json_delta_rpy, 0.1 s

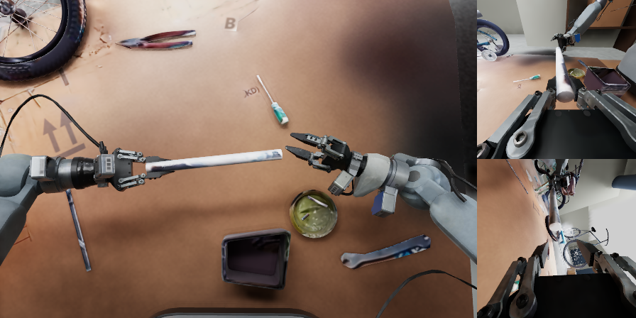R 447 -132 224, 36 93 -5, 25 -5 97, 59. L 392 145 222, 11 -97 -20, -99 -11 1, 23. Camera 294 -9 842, 18 0 -98, 0 -100 0

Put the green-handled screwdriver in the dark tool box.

{"right": {"position": {"x": 6.0, "y": -1.7, "z": -5.3}, "rotation": {"roll": 1.1, "pitch": 3.0, "yaw": -2.3}, "grip": 0.60}, "left": {"position": {"x": 16.0, "y": 13.2, "z": 5.2}, "rotation": {"roll": 3.1, "pitch": -0.6, "yaw": 0.7}, "grip": 0.00}}
